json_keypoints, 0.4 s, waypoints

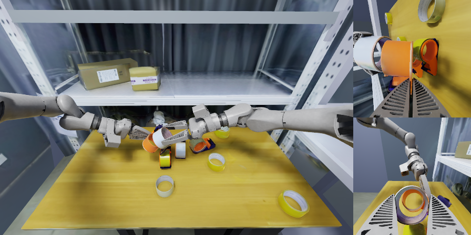R 525 80 221, -3 95 -31, 100 3 0, 85. L 588 163 151, 25 -83 -51, 2 53 -85, 4. Base. Camera 51 28 649, 82 0 -58, 1 -100 0
{"right": {"points": [528.0, -33.7, 257.4, 472.7, 79.1, 220.5, 577.3, 81.9, 220.6]}, "left": {"points": [558.4, 262.3, 212.2, 588.2, 169.5, 141.1, 587.6, 156.9, 161.3]}, "base": [0.0, 0.0, 0.000]}

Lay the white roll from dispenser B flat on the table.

{"right": {"points": [442.8, 72.2, 400.2, 401.7, 158.4, 317.3, 481.6, 159.1, 316.9]}, "left": {"points": [558.2, 262.3, 211.5, 588.0, 168.5, 142.2, 587.5, 158.0, 159.2]}}
